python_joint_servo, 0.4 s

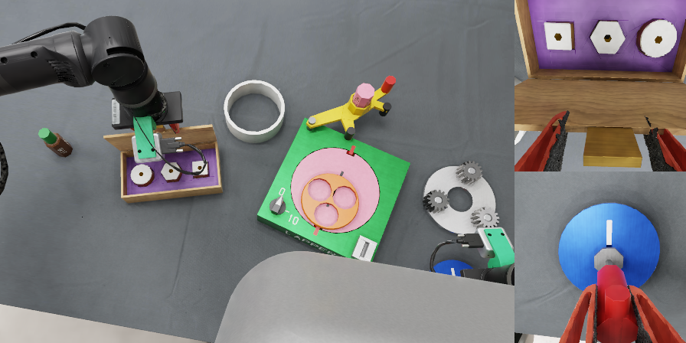R joints 13 117 -33 -29 -88 77, 232 -279 83, 0 0 -100, 16 -99 0, 22. L joints -31 134 -70 11 83 102, 432 282 132, 1 0 -100, -25 97 -1, 49. Camera 160 73 787, 31 4 -95, 13 -99 0
right.servo_j([0.234, 2.045, -0.570, -0.502, -1.533, 1.345])
right.gripper.move(0.022)
left.servo_j([-0.538, 2.337, -1.226, 0.189, 1.454, 1.783])
left.gripper.move(0.049)

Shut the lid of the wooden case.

right.servo_j([0.234, 2.045, -0.570, -0.502, -1.534, 1.345])
right.gripper.move(0.010)
left.servo_j([-0.423, 2.278, -1.001, 0.306, 1.460, 1.612])
left.gripper.move(0.050)
